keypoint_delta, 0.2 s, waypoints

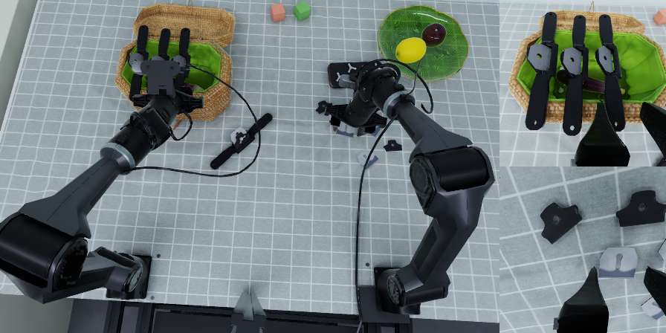R 256 853 372, 0 100 -1, 97 -1 -24, 55. L -164 725 406, 4 71 71, 100 -1 -4, 44. Camera 878, 0 95 30, 100 0 0

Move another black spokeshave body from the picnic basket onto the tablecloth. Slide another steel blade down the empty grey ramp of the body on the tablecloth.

R503512507504499505495500505 L500524505493505496502503495
